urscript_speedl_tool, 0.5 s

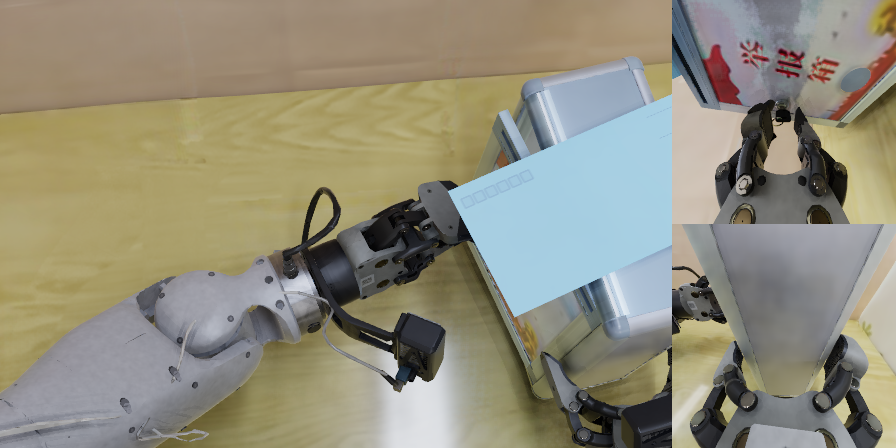R 236 882 201, -26 -1 96, 96 0 26, 116. L 113 879 302, 91 1 41, 8 98 -19, 25. Camera 1023, 0 95 32, 100 0 0

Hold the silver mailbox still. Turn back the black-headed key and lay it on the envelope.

speedl(in_tool([0.001, 0.002, 0.001, 0.00, -0.01, 0.00]), a=5) # right
rq_move(38) # right
speedl(in_tool([0.000, -0.001, 0.000, 0.01, 0.01, 0.00]), a=5) # left
rq_move(255) # left
